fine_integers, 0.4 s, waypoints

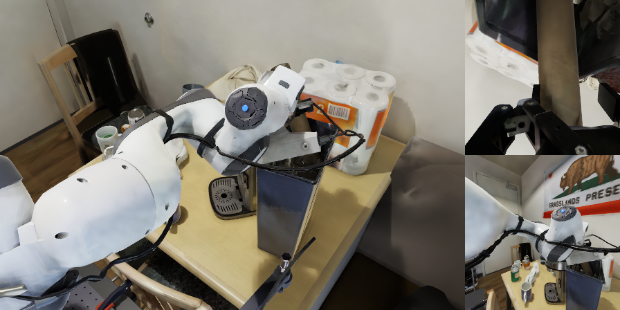R 676 -277 397, 80 19 -57, -47 79 -40, 64. Camera 11 -627 936, 58 46 -68, 62 -78 0
67617,-27700,39729,-7854,20338,-1527,6380

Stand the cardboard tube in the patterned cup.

70020,-27409,39436,-7833,19976,-1538,6422
